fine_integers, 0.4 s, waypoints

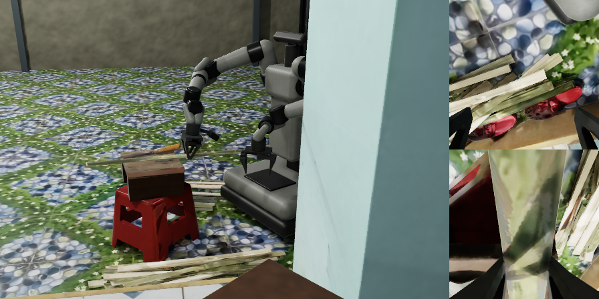R 492 -12 400, 17 -5 -98, 25 97 -1, 33. L 301 191 359, 0 1 -100, -72 69 1, 89. Camera 1286 1455 1032, -52 -78 -34, -84 55 0
49199,-1198,40009,3710,29391,-458,3284,30091,19129,35902,-12333,28845,200,8941

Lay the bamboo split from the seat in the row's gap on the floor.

55654,-15342,47975,4885,27870,-683,0,30091,19125,35903,-12335,28843,206,8942
